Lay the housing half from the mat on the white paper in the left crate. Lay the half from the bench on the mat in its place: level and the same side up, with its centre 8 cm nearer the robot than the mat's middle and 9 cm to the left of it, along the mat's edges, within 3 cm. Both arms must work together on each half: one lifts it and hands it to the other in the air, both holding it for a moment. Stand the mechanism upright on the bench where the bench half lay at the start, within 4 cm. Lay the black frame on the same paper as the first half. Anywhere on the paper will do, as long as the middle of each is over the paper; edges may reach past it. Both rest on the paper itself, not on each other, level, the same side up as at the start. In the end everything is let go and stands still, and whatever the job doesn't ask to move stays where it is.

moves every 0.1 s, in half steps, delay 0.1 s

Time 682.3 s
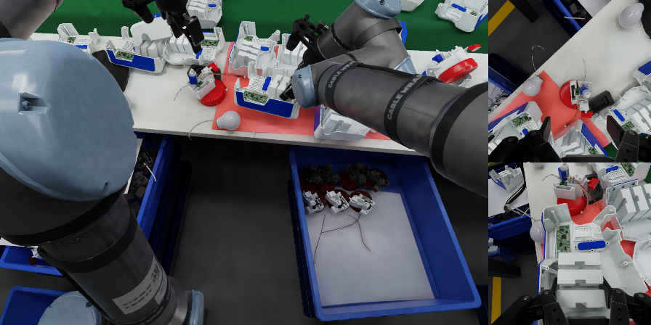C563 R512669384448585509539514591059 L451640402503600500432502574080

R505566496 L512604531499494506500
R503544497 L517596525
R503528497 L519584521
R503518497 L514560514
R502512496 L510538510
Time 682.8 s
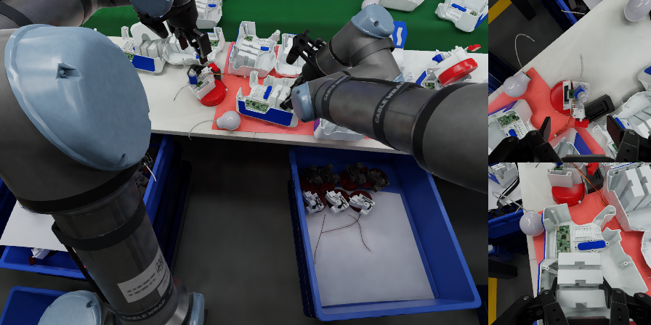C563 R512676384449585509540514591059 L453654406500600500430501572080

R502510496 L507522505
R503508497 L503510503
R502504499 L501506502
hold
hold
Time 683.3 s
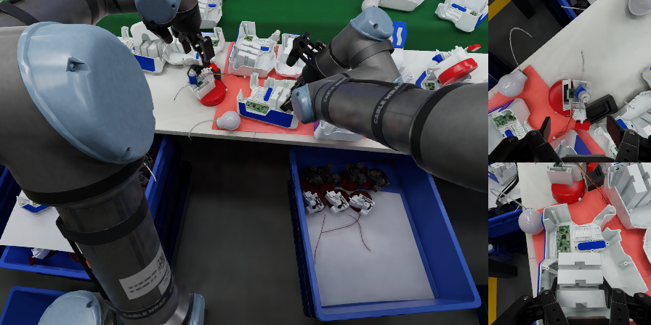C563 R513678384449585509540514591059 L453657407500600500430501572080

hold
hold
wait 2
R500498500500500500514 L501514502
R498498501500500500509 L503530503
R498498501500500500509 L503554503
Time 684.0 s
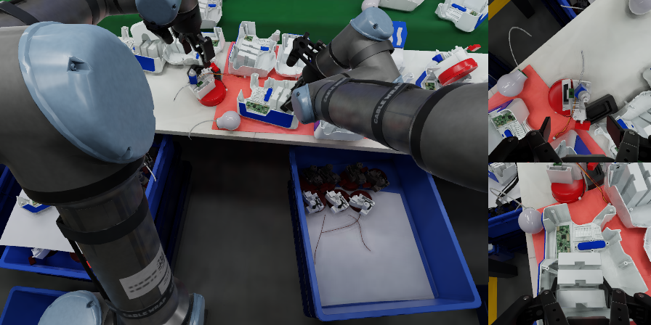C563 R513678383449586509540514591059 L453658407500600500430500572080

R498498501500500500509 L502572506
L501584504
L501590504
R509484498 L501586502
R519468495 L500582500
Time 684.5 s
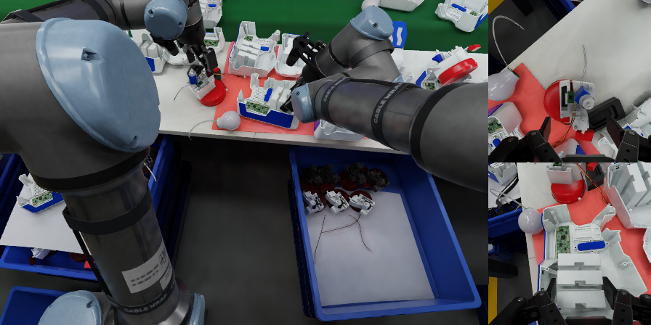C563 R513677384449586509540514591068 L454669407500600500430500572080

R536438494 L500568500
R552414491501500502500 L500554500
R568388489503502507500 L500536500
R580366485506502513500 L500522500
R587354484508502519500 L500512500
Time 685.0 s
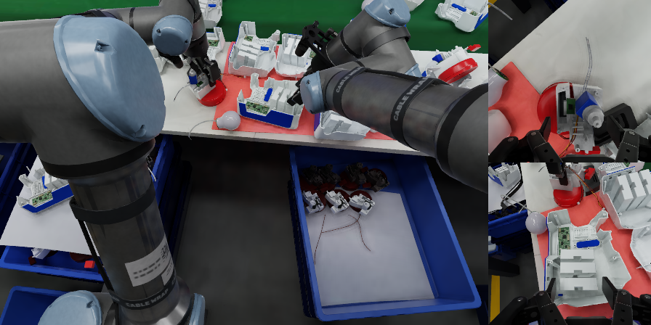C563 R519665383448585510540514590068 L454678408500600500430500572080

R592348480510504522500 L500506500
R583362482512504524500
R574376484510504522500
R554414487507502518500
R534446491504502512500
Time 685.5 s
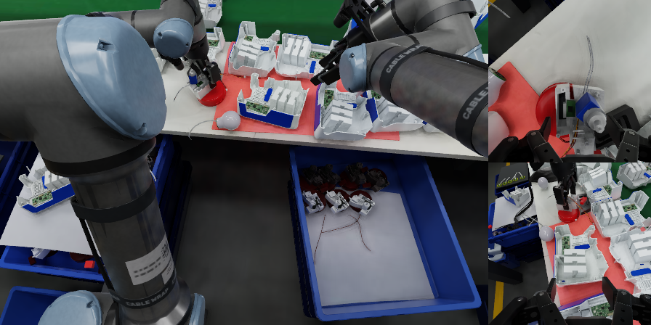C563 R532644381438577515540514590068 L454679407500600500430500572080

R521472494502500506500
R510488497
R506496498
R503500497
hold
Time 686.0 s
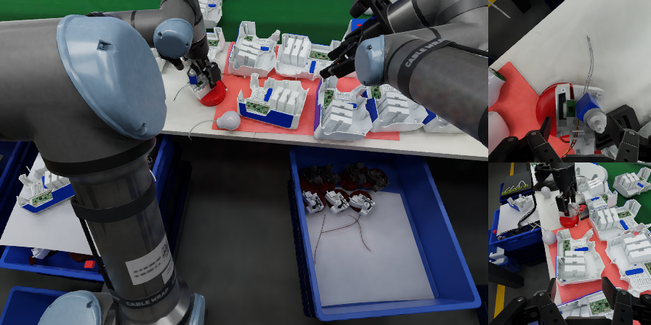C563 R534641380436576516540514591068 L454679407500600499430501572080

hold
hold
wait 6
L500500500501500502460
L500500500501500502460
L500500500501500502460
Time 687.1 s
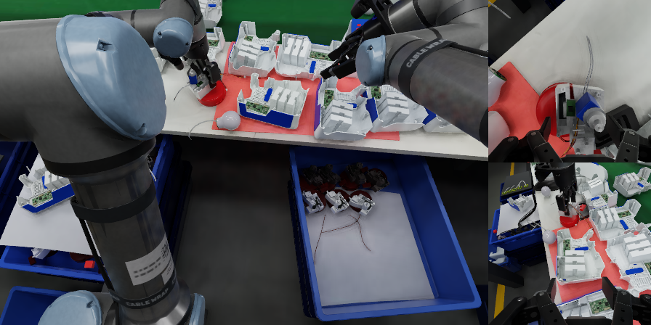C563 R534641380437576516540514591068 L454678408500600500430500572080

hold
L500502497500500500460
L500496497500500500460
L500496497500500500460
L500496500500500500460
